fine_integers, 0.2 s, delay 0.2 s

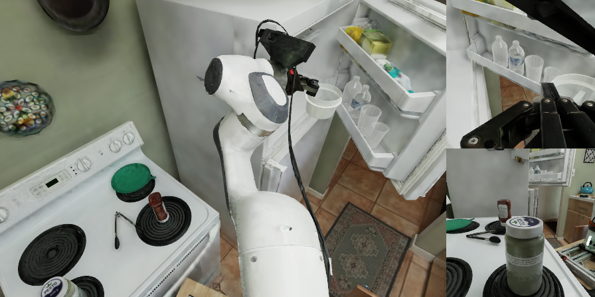R 528 10 626, 79 -50 -35, -52 -85 3, 2. Camera -123 -14 965, 65 30 -70, 40 -91 -2
52797,963,62550,22562,-6119,15561,226

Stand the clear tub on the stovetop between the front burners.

48637,4647,60337,23022,-5778,15913,0
